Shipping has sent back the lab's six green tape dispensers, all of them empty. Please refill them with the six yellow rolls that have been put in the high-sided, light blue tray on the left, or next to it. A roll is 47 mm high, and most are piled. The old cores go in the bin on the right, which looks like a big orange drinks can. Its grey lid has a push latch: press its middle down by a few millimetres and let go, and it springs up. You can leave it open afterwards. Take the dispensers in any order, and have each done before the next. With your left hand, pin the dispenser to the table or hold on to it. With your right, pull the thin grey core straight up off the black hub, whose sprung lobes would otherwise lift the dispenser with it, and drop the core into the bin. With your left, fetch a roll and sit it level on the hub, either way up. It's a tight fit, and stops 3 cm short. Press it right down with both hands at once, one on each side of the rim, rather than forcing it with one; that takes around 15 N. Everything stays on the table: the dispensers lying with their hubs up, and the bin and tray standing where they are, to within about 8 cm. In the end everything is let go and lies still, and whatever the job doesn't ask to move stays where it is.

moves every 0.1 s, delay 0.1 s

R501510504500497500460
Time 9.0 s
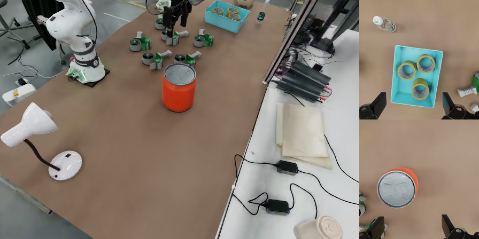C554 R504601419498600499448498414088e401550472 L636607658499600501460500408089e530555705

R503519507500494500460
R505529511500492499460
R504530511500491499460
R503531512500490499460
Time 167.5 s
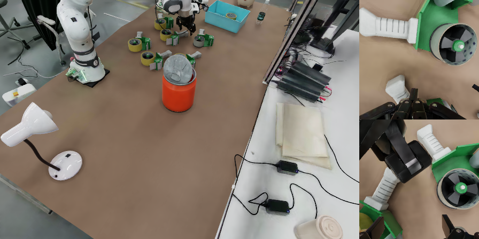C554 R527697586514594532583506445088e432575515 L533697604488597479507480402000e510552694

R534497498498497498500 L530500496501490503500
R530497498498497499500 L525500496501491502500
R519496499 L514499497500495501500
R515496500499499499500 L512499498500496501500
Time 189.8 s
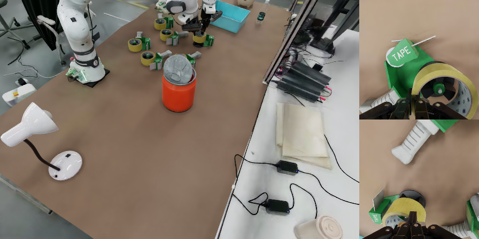C554 R539688567523592531403521511000e429570510 L557700592499600500440500420008e525561680

L500502500
L500499500500499500517
L500499500500499500517
L500492501500500500516
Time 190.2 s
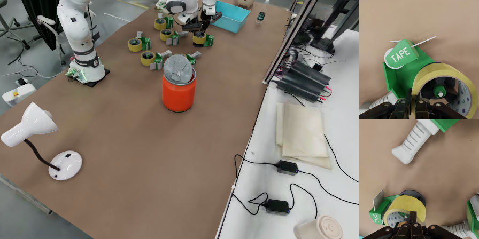C554 R539688567523592531403521511000e429570510 L557701592500600500441500420013e526562680

L499485501500500500506
R505504507 L498479500497500502500
R510507514 L496480499494500505500
R514510519 L497490501493500506476
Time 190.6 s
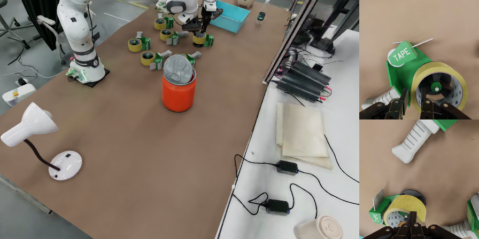C554 R540688569524592531403521511000e430571510 L557695591498600497441497420025e524560682

R514511519 L498496501493500505476
R511507514 L497500499496500503480
R509505511 L498500500499500501490
R505506504 L499503500
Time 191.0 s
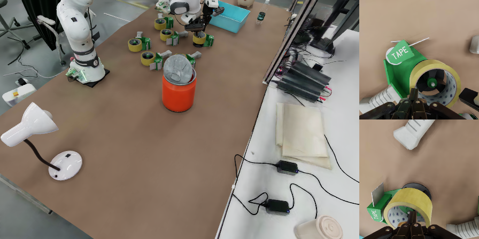C554 R544692576524592531403521511000e434576514 L556693591492599490441488420001e524558685

R502508501 L500507500
R501510500 L501511500
R502511501 L501512499
R501512502 L500512500
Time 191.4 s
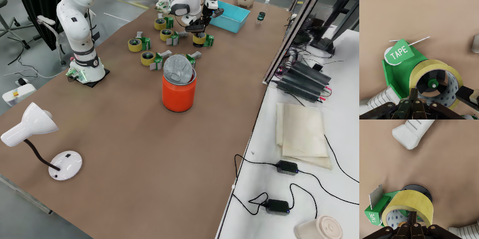C554 R545695576524592531403521511000e435579515 L556695591492599491441488420000e525559684

R501514501 L499514500
R501513501 L499512500
R502508502 L501508500
R501506502 L501506500
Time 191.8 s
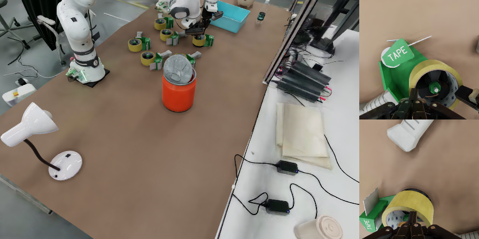C554 R545699576524592530403521511000e437581516 L556700591492599491441488420000e527561682

R501508501 L500509500
R501509501 L500509500
R501507501 L500507500
R500505501 L500505501
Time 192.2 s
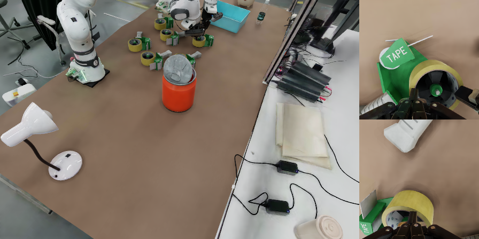C554 R545702576524592531403521511000e437582516 L556702591492599491441488420000e527562681

R500505501 L500505502
R500505501 L499505502
R499504500 L499505502
R499503500 L499504502
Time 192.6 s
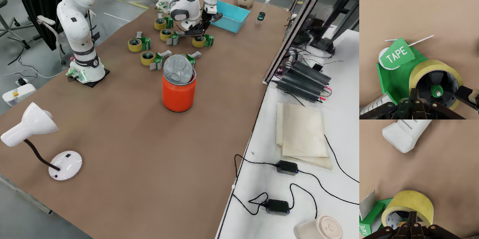C554 R545703576524592531403521511000e438582516 L556703591492599490441488420000e528562681

R499503500 L499504502
R499503500 L499504502
R499503500 L499504502
R499503501 L499504502
R499503500 L499503502
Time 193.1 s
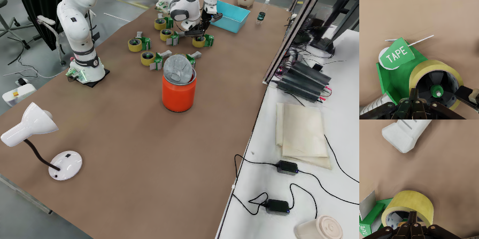C554 R545703576524592531403521511000e438582516 L556703591492599490441488420000e527562681

R499503500 L499503502
R499503500 L499503502
R499503500 L499503502
R499503500 L499503502
R499502500 L499503502
R499502500 L499503502
R499503500 L499503502
R499493500 L499494502
R499484500 L499485502
R496471496 L502471506
R495463492 L505462508
R490461486 L509461514
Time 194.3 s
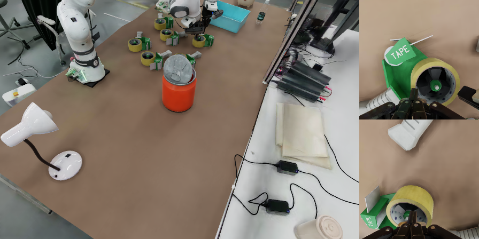C554 R544695575523592532403521511000e435578514 L557696592493599491441488420000e524559685

R489462484 L510463516
R487463482500500500540 L510463516499500500540
R488464483500500501540 L510462516499500500540
R490469485500500500540 L507468514500500501540
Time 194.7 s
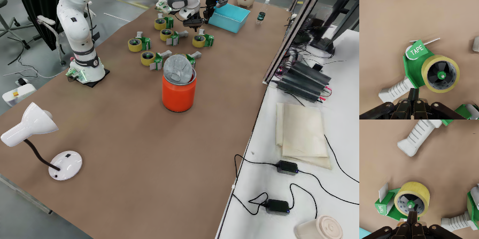C554 R540680569523592532403521511007e427568509 L561680599493599490441488420009e517553694

R492473487499501500540 L507473512500500501540
R494481491499501500540 L505481507499500500540
R495485494500500500540 L504484505499500500540
R499492497500500500540 L501492503500501500540
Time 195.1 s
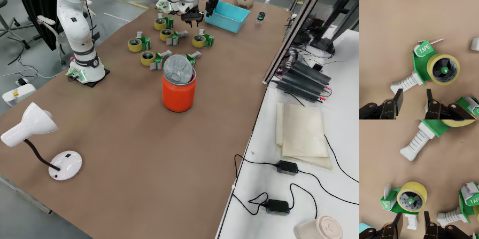C554 R537671565523592531403521511042e421562505 L564671603493599490442488420046e512550699

R500497498500500500540 L501496501500501501538
R501498500500500500533 L500498499500500500529
R501497500500500500525 L500498499499500500519
R501497500500500500516 L500498499499500500510
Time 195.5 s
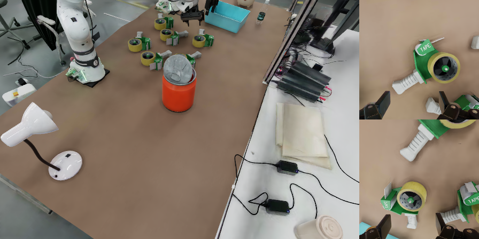C554 R536670564523592531403520511076e420561504 L564670604493599491441488420083e512550700

R501497500500500500508 L500498499
R501498500
hold
hold
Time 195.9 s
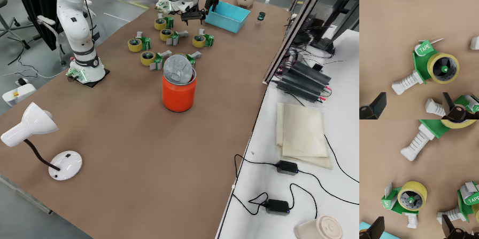C554 R536669564523592531403520511088e420561504 L564669604493599490441488420089e511550700

hold
hold
hold
hold
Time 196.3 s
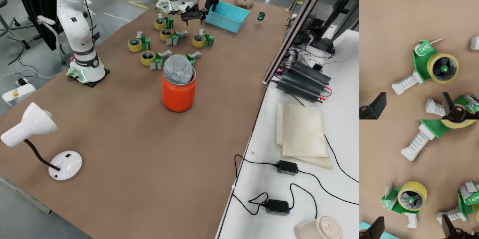C554 R536669564523592531403520511088e420561504 L564669604493599490441488420089e511550700

hold
hold
hold
hold
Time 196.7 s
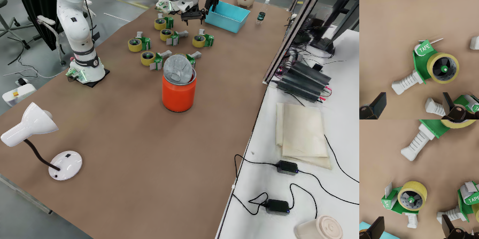C554 R536669564523592531403520511088e420561504 L564669604493599490441488420089e511550700

hold
hold
hold
hold
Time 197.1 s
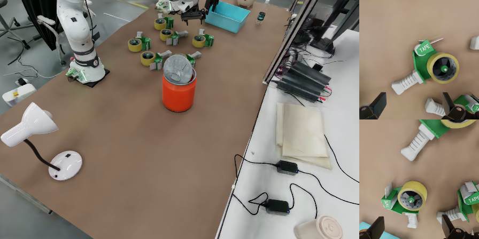C554 R536669564523592531403520511088e420561504 L564669604493599490441488420089e511550700

done
